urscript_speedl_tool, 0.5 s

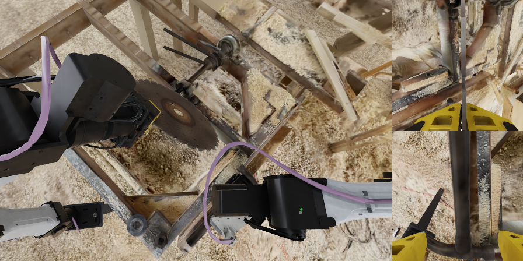R 139 539 -30, -7 99 -7, -68 0 73, 63. L -74 387 150, 44 80 41, 56 -60 57, 2. Camera 722, 5 96 29, 100 -5 0

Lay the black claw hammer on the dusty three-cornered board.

speedl(in_tool([0.000, 0.000, 0.000, 0.00, 0.00, 0.00]), a=5) # right
rq_move(90) # right
speedl(in_tool([0.034, -0.087, 0.032, 0.30, 0.02, -0.02]), a=5) # left
rq_move(255) # left
